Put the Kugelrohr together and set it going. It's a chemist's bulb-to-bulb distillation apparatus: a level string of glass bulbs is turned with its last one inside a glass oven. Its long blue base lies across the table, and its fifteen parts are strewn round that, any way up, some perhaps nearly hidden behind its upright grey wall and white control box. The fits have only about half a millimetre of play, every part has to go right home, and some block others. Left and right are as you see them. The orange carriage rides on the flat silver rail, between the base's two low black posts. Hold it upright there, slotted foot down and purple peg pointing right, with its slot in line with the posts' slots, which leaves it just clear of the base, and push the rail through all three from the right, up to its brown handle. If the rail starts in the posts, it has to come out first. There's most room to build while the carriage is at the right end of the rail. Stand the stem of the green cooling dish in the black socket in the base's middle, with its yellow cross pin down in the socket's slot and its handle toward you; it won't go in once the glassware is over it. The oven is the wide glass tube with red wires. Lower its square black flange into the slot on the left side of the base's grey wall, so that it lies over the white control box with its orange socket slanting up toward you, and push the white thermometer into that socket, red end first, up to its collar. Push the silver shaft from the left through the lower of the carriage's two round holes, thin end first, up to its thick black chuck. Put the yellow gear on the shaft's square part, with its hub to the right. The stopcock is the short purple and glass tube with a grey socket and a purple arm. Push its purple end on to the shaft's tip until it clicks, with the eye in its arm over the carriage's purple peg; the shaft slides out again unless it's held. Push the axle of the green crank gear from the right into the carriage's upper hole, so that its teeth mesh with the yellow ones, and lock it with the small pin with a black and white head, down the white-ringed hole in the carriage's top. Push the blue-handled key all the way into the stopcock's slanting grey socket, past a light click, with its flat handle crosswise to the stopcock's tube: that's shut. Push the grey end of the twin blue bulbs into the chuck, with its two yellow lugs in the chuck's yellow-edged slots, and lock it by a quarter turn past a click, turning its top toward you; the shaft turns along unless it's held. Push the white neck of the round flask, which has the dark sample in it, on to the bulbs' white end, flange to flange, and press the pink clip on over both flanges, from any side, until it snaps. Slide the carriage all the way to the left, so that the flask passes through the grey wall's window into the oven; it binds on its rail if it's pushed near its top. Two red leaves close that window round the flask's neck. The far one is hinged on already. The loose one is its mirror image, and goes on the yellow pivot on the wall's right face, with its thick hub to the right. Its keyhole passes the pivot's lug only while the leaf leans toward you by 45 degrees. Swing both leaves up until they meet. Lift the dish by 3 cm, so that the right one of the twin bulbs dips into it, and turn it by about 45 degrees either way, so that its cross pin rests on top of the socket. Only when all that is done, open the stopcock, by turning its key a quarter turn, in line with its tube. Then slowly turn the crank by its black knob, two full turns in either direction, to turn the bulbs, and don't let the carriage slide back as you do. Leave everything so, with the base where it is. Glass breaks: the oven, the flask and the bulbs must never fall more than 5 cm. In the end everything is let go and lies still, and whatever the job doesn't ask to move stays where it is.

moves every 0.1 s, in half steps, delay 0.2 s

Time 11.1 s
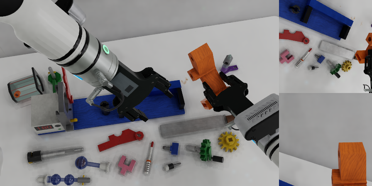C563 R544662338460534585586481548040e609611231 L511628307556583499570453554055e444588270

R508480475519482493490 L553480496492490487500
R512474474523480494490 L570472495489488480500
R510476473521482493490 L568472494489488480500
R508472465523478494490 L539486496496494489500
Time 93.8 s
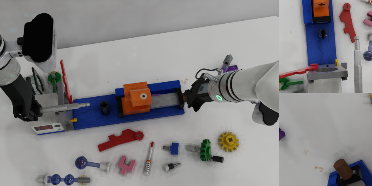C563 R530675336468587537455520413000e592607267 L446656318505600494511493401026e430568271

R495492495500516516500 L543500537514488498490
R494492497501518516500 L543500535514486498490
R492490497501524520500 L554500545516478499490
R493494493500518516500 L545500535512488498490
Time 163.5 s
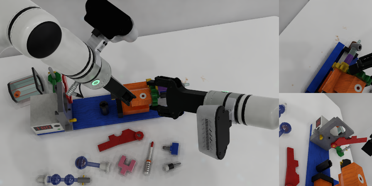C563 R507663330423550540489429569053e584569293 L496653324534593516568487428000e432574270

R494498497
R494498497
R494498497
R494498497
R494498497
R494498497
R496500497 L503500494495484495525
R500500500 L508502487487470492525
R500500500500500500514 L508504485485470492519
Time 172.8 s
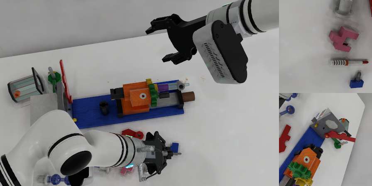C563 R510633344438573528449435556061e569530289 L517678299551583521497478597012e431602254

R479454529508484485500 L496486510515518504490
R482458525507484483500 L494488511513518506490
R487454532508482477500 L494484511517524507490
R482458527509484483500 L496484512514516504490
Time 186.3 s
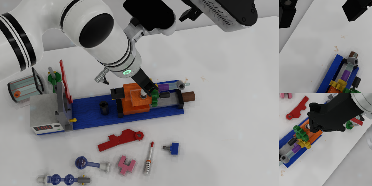C563 R515615354461587531424451542061e553522280 L506649329527594520563499422000e444561277

L500506500
L500512500
L500510498
L500510498
L500512500
L498510498
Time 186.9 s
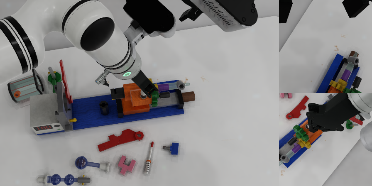C563 R515615354461587531424451542061e553522280 L506651329527594521562499422000e444562277

L498508498
L498510498
L498514498
L499512496
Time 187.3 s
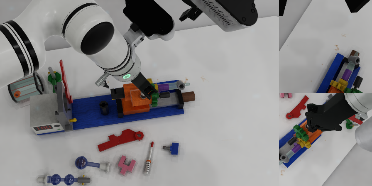C563 R515615354461587531424451542061e553522280 L506653329527594521562500422000e444563277

L499510496
L500500500
L500500500500500500500
hold
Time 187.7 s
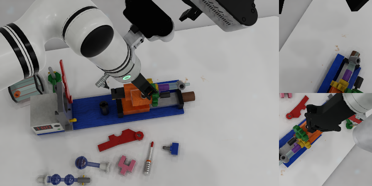C563 R515615354461587531424451542061e553522280 L506654329527594521562500422000e444564277

hold
hold
hold
L498504498
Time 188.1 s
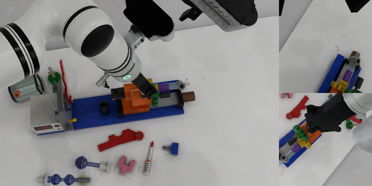C563 R515615354461587531424451542061e553522280 L506653330527594521562500422000e444564277

L497506495
L497508495
L495508493
L495510493498500502500
L493512493
L500500500500500500500
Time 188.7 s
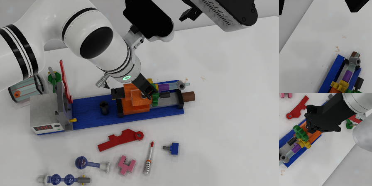C563 R515615354461587531424451542061e553522280 L506654330527594522562500422000e443564277

hold
L498500498
hold
R504514486507486497481 L495484495
R506530473513472496481 L493466493498500502500
R508538465512472498488 L487446492
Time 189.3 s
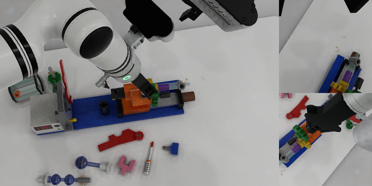C563 R516615354461587531422451539058e554521280 L506653329527594522562500421000e443563277

R511538469514474498500 L485436490
R513540468514474498500 L487460494
R513540468512474498500 L496484501
R513540468512474498500 L502496498
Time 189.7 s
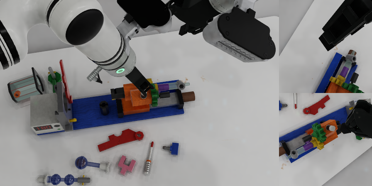C563 R517623347457585532414451513043e561520281 L503644327527594521562500421000e440558276

R513540468514472498500 L502498498
R515542468513472496500
R515542470513472496500
R511542467515472496500e570538517
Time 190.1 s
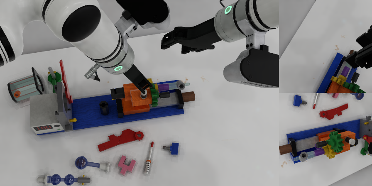C563 R519632340452582530412453487043e573523284 L503643327526594521562500421000e440557276

R515542466513474496500
R517542468513472496500
R515542468512470498500
R513544466512472498500
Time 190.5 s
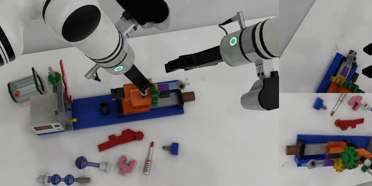C563 R520641334448581528417460462043e585531288 L503643327527594521562500421000e440557276

R513544466515472496500
R511544465515470496500
R510544463513470496500
R510544463513470496500
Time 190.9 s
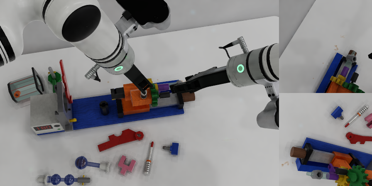C563 R523649328444579525427468440043e595541289 L503643327527594521562500421000e440557276

R510544465513470496500
R510544465513470496500
R508542465515470496500
R506542464515470496500
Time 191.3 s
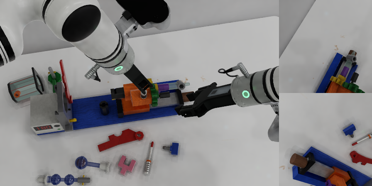C563 R525658321442579521443478421043e602550288 L503643327527594521562500421000e440557276

R508542465513470496500
R507538469512472498500
R504532472510476500500
R504526476506482499500
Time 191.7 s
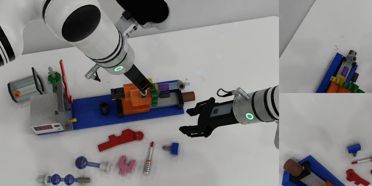C563 R527667314440579516462490408043e605559287 L503643327527594521562500421000e440557276

R500512486504490499500
R500508490504490499500
R500512490504490499500
R500512488504490501500
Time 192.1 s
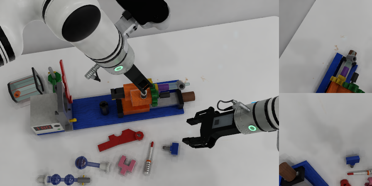C563 R528672310440579513473495404043e607563286 L503643327527594521562500421000e440557276

R500510488504490501500
R500510490502492498500
R500510490502492498500
R500508490504492501500
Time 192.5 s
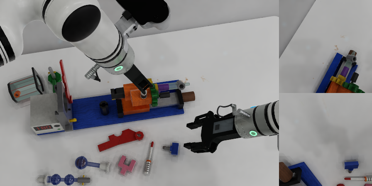C563 R529674308440579512480499402043e607566285 L503643327527594521562500421000e440557276

R499504494
R499500496
hold
hold
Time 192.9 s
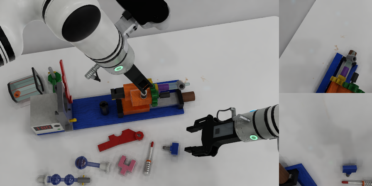C563 R529676307440579511483501401043e607568284 L503643327527594521562500421000e440557276

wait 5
R496530499
R494556497
R495560493
R493540493496502501500
R488530498
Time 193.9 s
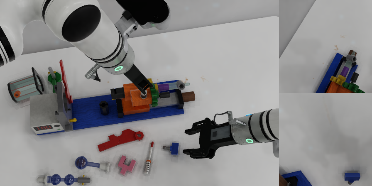C563 R529683307439579511484501401043e606573284 L503643327527594521562500421000e440557276

R484526500
R484524500
R488520500
R490516500
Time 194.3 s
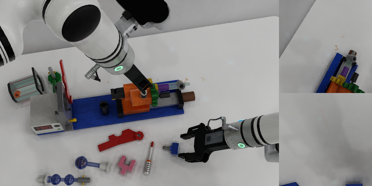C563 R527689307439579510483500401043e604580283 L503643327527594521562500421000e440557276

R490514500
R490512500
R490512500
R490512500
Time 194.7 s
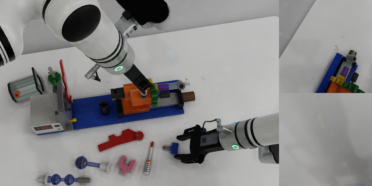C563 R525692307439579510483500402043e601583283 L503643327527594521562500421000e440557276

R492506499500500500460
R496502499500500500460
R500502500500500500471
R500500500500500500472
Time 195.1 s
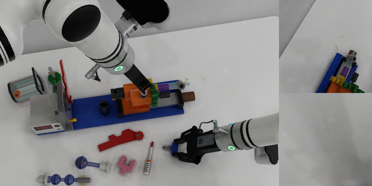C563 R523694307439579510483499401029e600584283 L503643327527594521562500421000e440557276

R500500500500500500472
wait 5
R500466500
R500430500
R504416513491512505490
R507422519483522507490
R507440517478524511490
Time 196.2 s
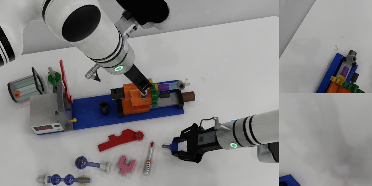C563 R523685307438578510481497402029e602577285 L503643327527594521562500421000e440557276

R504452515476524512490
R504470515476526512490
R503482519476526510490
R505490517476528510490
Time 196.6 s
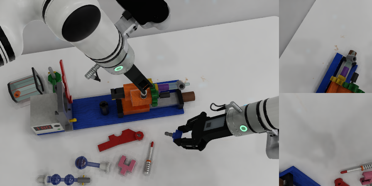C563 R523674309434575508465479409029e605569286 L503643327527594521562500421000e440557276

R505492517476526512490
R504492515476526512490
R502492514476526512490
R500492512474526512490
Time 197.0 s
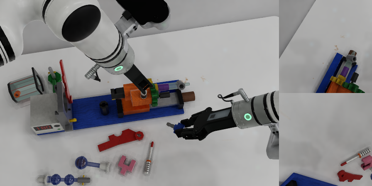C563 R524671313429570508451460422029e606570285 L503643327527594521562500421000e440557276

R502494514476526512490
R502494512476526512490
R502494512474526512490
R502492514476526512490
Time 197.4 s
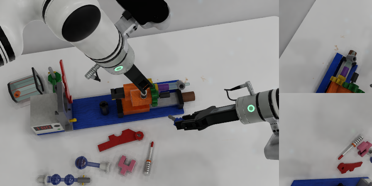C563 R524670316425566510442443442029e607572284 L503643327527594521562500421000e440557276

R502492512476526512490
R502492512476526512490
R502492514476526512490
R502494514474526512490
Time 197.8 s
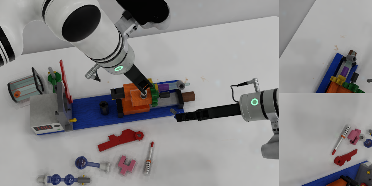C563 R525668319422561513439429465029e607573283 L503643327527594521562500421000e440557276

R502494512476526512490
R502494512476526512490e512512488
R502492512474526512490
R502494514476526510490
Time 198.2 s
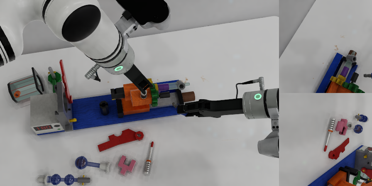C563 R525666322419557518441419491029e608575282 L503643327527594521562500421000e440557276

R501492516476526512490
R502492514476526512490
R504492515476526512490
R502492512476526512490
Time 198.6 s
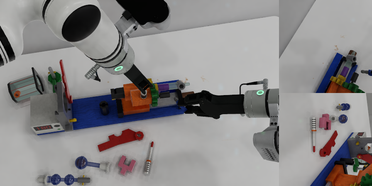C563 R526665324419553523449415517029e610576281 L503643327527594521562500421000e440557276

R504492515476528512490
R504492515476528512490
R506494515476526510490
R505496509485516506490
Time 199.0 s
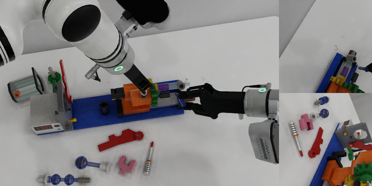C563 R526663327419550530463417541029e611577279 L503643327527594521562500421000e440557276

R504494511487516506490
R504494513480522509490
R502496510485516508490
R505496509485516508490
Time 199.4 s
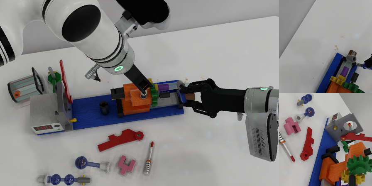C563 R526662329420550534475421556029e612577279 L503643327527594521562500421000e440557276

R504494513480522509490
R503494509485516506490
R503498505495506503490
R504500503
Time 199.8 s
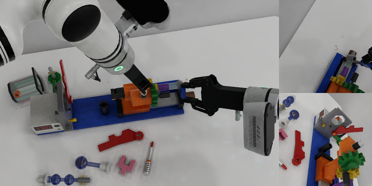C563 R526661331422550538488428568029e613577278 L503643327527594521562500421000e440557276

hold
hold
hold
R504502501497502508490
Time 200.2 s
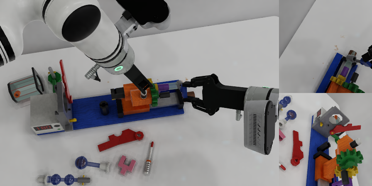C563 R527661332423550539489429569029e613577277 L503643327527594521562500421000e440557276

R510504504494506515490
R510508502496506512490
R504504499
hold
hold
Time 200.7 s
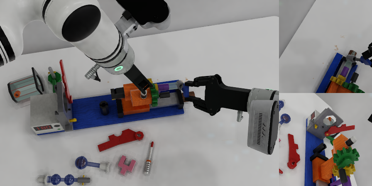C563 R528662332420545540497430571029e613580277 L503643327527594521562500421000e440557276

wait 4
R500502502
R497506506
R497504504
hold
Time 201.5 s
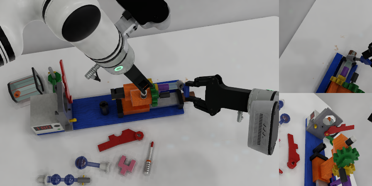C563 R529662333420544541497430571029e613580276 L503643327527594521562500421000e440557276

R498504502
R497508506
R497508508
R497508508
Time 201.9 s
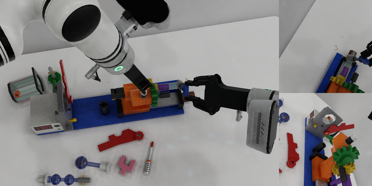C563 R528663333420544541497430571029e612581277 L503643327527594521562500421000e440557276

R499508508500500498490
R501510508
R503510509498502498490
R503510509
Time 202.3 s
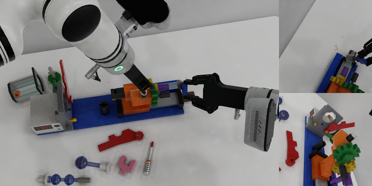C563 R528664335420545541497430571029e610582278 L503643327527594521562500421000e440557276

R503512509
R502512510
R502512510
R502512510
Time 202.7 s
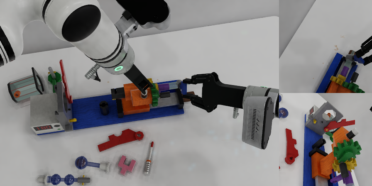C563 R528666336421545541497430571029e609583278 L503643327527594521562500421000e440557276

R503510507
R504508503
R504506503
R504506503
